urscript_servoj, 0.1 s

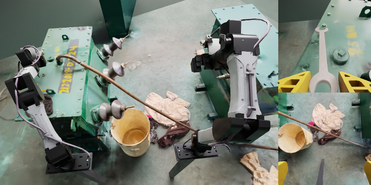R joints -12 76 98 -84 -5 -10, 270 -352 309, 47 -1 -88, 0 -100 1, 94. L joints 24 144 113 3 9 4, 638 567 96, 87 22 -45, 25 -97 0, 34. Camera -193 -22 836, 56 -4 -83, -9 -100 -2
servoj([-0.2049, 1.3225, 1.7050, -1.4700, -0.0797, -0.1788]) # right
rq_move(0) # right
servoj([0.4238, 2.5066, 1.9807, 0.0529, 0.1603, 0.0653]) # left
rq_move(163) # left

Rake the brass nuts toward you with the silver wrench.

servoj([0.4038, 2.6323, 2.1959, -0.0449, 0.0974, 0.0411]) # left
rq_move(193) # left
